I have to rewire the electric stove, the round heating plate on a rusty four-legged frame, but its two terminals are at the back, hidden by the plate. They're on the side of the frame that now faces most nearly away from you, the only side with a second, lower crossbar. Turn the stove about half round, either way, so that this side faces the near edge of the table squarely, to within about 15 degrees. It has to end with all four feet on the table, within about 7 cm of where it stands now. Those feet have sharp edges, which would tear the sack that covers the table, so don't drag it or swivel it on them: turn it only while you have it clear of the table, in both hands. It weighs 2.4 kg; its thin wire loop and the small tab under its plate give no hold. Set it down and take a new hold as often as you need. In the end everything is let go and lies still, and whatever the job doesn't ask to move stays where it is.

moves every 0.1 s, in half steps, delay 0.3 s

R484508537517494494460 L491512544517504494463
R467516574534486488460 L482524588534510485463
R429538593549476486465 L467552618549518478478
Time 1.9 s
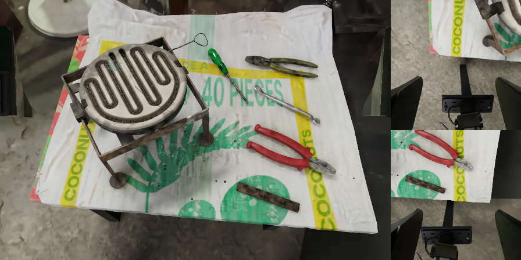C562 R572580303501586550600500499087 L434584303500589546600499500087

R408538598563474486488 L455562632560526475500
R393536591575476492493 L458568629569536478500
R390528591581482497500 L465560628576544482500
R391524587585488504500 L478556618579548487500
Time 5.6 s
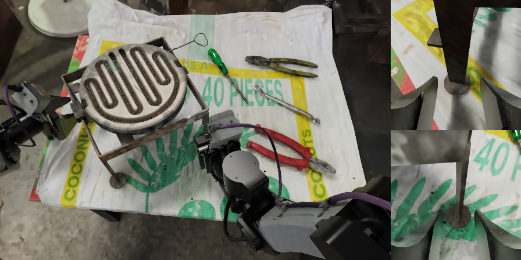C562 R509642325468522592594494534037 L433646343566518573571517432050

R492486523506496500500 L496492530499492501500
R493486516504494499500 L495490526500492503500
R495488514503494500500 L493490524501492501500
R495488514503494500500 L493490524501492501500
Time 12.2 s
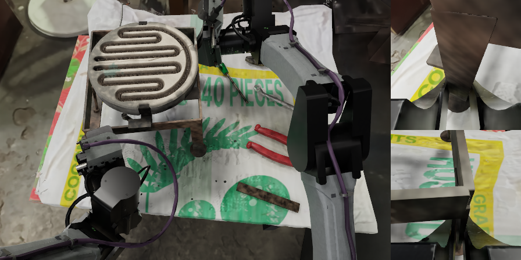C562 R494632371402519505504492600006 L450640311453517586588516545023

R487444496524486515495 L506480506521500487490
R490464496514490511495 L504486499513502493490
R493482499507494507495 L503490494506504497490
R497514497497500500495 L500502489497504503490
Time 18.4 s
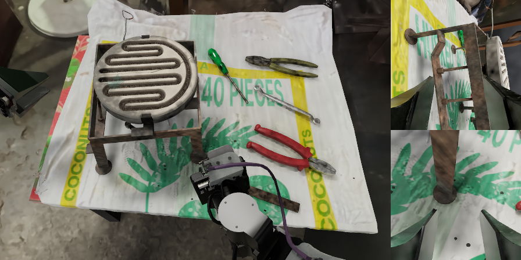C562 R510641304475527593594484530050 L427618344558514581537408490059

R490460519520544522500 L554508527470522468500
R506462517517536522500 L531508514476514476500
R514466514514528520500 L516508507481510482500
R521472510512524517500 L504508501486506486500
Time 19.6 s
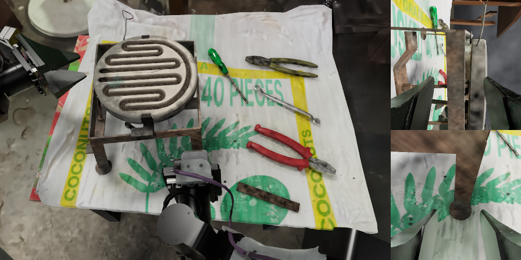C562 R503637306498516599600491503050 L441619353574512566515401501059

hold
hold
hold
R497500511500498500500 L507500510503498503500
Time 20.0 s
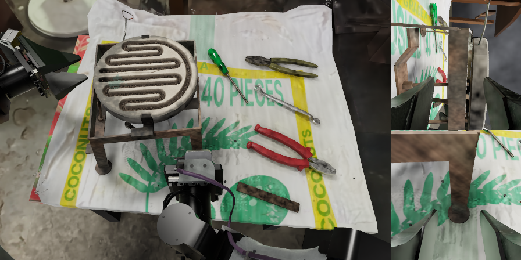C562 R503636306500514599600493501050 L441620353575512566513401503059

R495498523500496503500 L513502521506496503500
R494500535500494503500 L525504532506496503500
R497508547499494499500 L530506541504494504500
R497516547497492494500 L528504546506492506500
R492516543498490493500 L523498548506492506500
R491516536497490492500 L515498542506490506500
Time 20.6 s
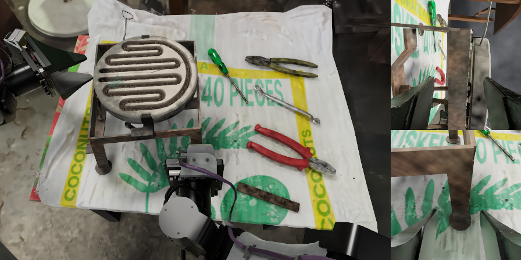C562 R504634311502513599600497499050 L446621354576512563512401504059

R492514531497492492500 L512500537504490504500
R492510520497492494500 L503500528504490504500
R495508511497492494500 L496498524507490504500
R496510504497492494500 L490496521509490506500
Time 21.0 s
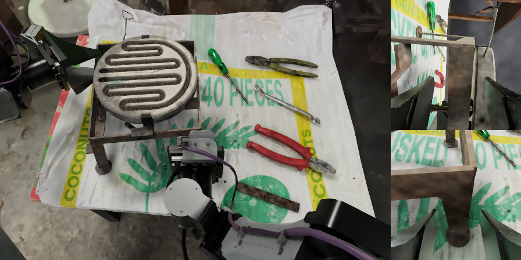C562 R504636317502513599600495499050 L451622358577513562512401505059

R494510503497494494500 L489494520509490506500
R497510503497494494500 L489496517509490506500
R497510503497494494500 L489496517509492506500
R497510503497494494500 L492496514507492504500
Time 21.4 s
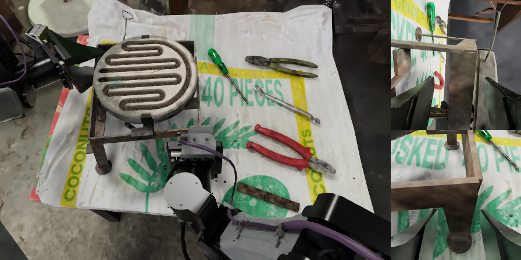C562 R504636318501513599600495499050 L452622359577513563512401506059

R499508501499496496500 L493498510504494504500
R499504499 L494498506
hold
hold
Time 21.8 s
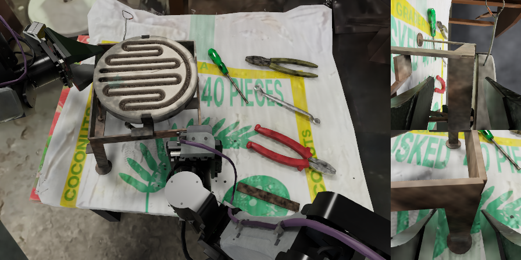C562 R503637318499515599600493502050 L451622361574512566513401503059

hold
hold
R501500499500500500460 L501498499500502500460
R501500499500500500460 L501498499500502500460
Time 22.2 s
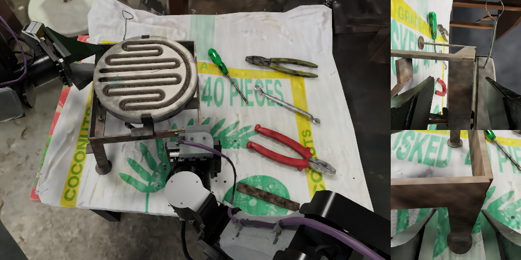C562 R503637318499515599600493502050 L450622361574513566514401503059

R501500499500500500465 L500500497500502500460
R499500499500498500478 L500502497500500500475
R499500499500498500478 L500502497500500500475
R499502499500498500478 L500502497500500500475
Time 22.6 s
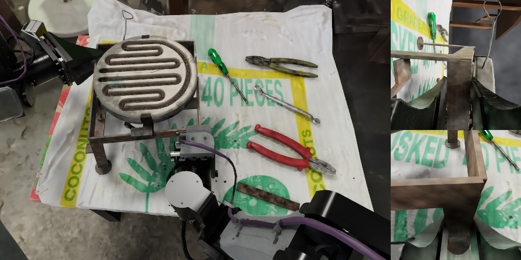C562 R504637318500514599600493501023 L450621361574512566514401503026

R493478504506500508490 L501478499507504501490
R487454510513502518490 L503452497517506503490
R485430513520502525490 L504424496526508505490
R482406519526504534490 L506396494534510505490
R482378519529506536490 L508366491538512506490
R481350520530506541490 L510336487541514506490
R479322519532504542490 L511310486543514508490
R479296519532504542490 L511284483544512509490
R478274526538496547490 L507262479551506510490
R478258531545490552490 L502242475562498513490
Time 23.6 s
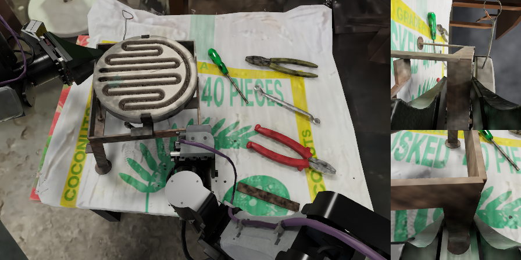C562 R504636318499515599600492502023 L450621362574513566513401504026

R481250543555476553490 L494242466570484514490
R482244550562464554490 L488252458572474514490
R487250554567450546490 L484274442572462512490
R492250554573442540490 L483290434574456510490
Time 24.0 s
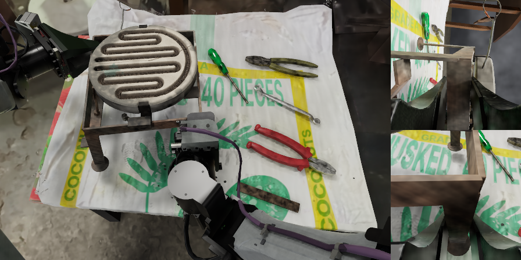C562 R504625320494515599599493507023 L450611362572513568513401505026

R497258552577438533490 L488296427575454509490
R498254551581438528490 L493290427578452509490
R495256554582436524490 L495274422582450507490
R491258558585436518490 L492260422588448507490
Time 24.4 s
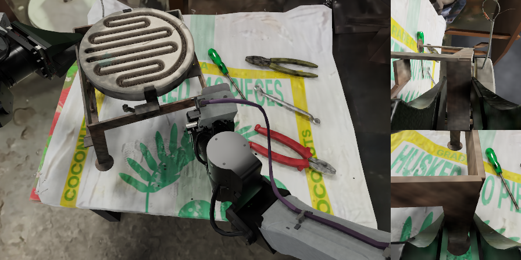C562 R507621329470515594595494531023 L444606355551514585513401508026

R481266568582434513490 L487246421591442504490
R474276575582432507490 L485236418596438501490
R469286575579432504490 L487228413599436496490
R470302574575432503490 L490224410602434493490
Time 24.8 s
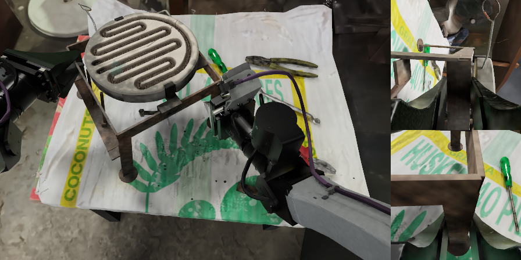C562 R511622336445516582583496556023 L443607345527517595511402514026

R467316568571434502490 L491226408600434486490
R463332561564434500490 L489230405599434479490
R458344552558434500490 L489244405596436470490
R458356546552434501490 L486258405593436462490
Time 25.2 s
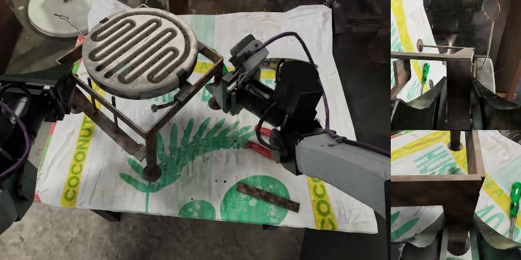C562 R511620347424514563563496577023 L444604336497514599509401514026

R455366537548436499490 L486278411587436456490
R454372530544436501490 L486298414583438449490
R454372522544440504490 L487314424577442446490
R452372515544442506490 L489330431573448445490
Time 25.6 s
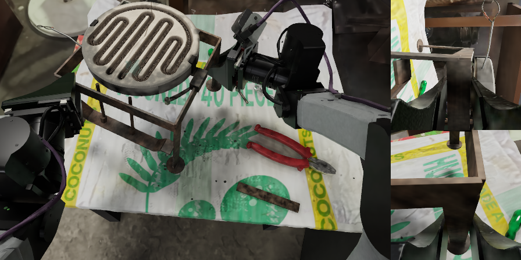C562 R508619356410513541541495591023 L447601327470512595507401514026

R456372508545448508490 L491340444573456445490
R460370503550454509490 L491348455571464444490
R465374502552462509490 L488354469574472444490
R470380502554468510490 L488362478575476442490
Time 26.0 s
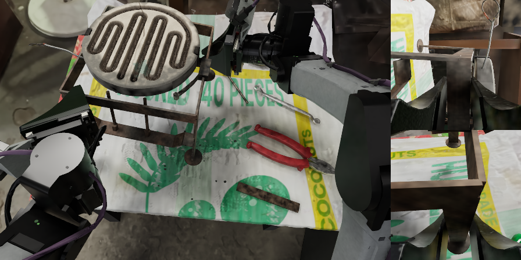C562 R504620362403513522521495598023 L451602320451511586505401515026

R475396503554474510490 L488374486577482444490
R476408502555476512490 L487382490580486444490
R477412500555478512490 L486390492580488444490
R477416500555478512490 L487394493578488445490
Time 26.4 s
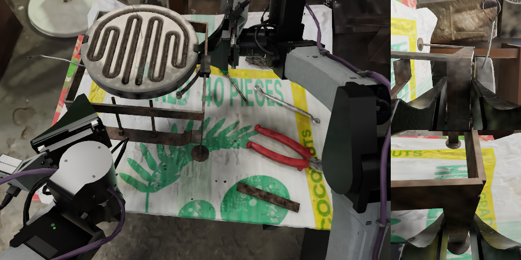C562 R503621364402513515514494599023 L453604318445511583503401515026

R479414499553478512490 L487392493577490446490
R477416498553478512490 L487394493576490448490
R477416498550480512490 L490394493573490451490
R477418498547480512490 L491396494570490454490
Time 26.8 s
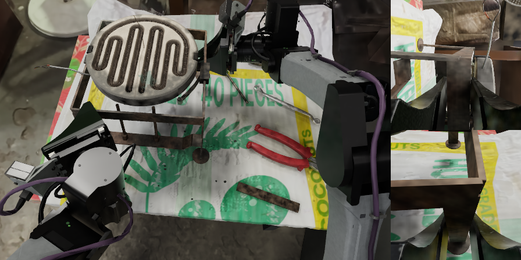C562 R502627365402513514513493599023 L453611318444511582502401514026

R480430497540482511490 L493410496559492459490
R480440497534484511490 L494424497550492465490
R482456496526486508490 L496442496538494475490
R483470497517490505490 L497462497527496484490
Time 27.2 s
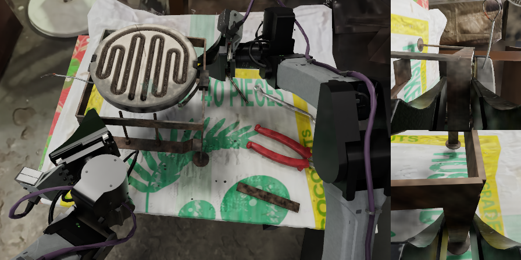C562 R503633365402514514513493599023 L453617318444511582501401514026

R486482497509494503490 L497478494514498491490
R490512493496498499490 L497504492501500501490
R490510493494498500537 L497500492503498500537
R490510493494498500537 L496498493503498500537
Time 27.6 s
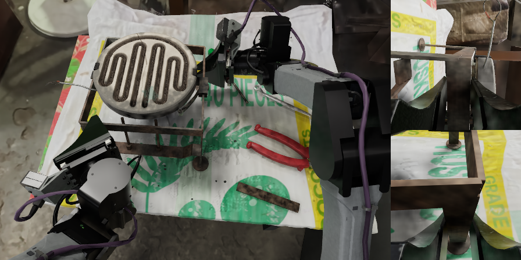C562 R502637364402514514513493599023 L453621317444513582501401517026

R490510493494498500532 L496498493503498500531
R491510492493498499500 L496500493
R490512490492498500500 L497500492
R490512490492498500500 L496500493
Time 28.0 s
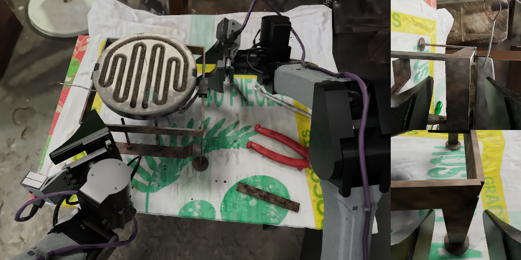C562 R502636364402513514513492599059 L453621317445513582501401516062

R491512492492498500500 L494500492
R508514483486498500500 L497512472494496506500
R526516476480498500500 L503522453486494512500
R553512471477498500500 L515512442489496511500
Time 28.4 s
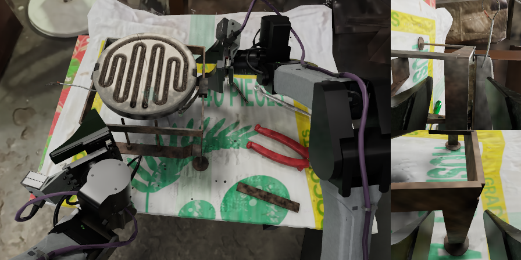C562 R502636364402513513512492599059 L453620317445512582501401516062

R573504471480498500500 L519506437490498510500
R580482480489500500500 L515494445493504504500
R572458489499500501500 L512482453496510501500
R548434499510498501500 L502472466500512497500
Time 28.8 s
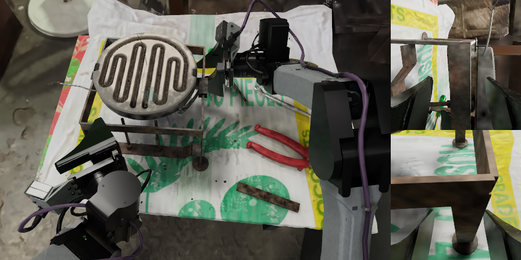C562 R505639361402515510511500599059 L458620311447512584505402517062

R531422505520498503500 L502472475501512496500
R520426503517498503500 L500492486496508501500
R518434501514498503500 L503512491492506506500
R516436501511500503500 L503522497489506509500
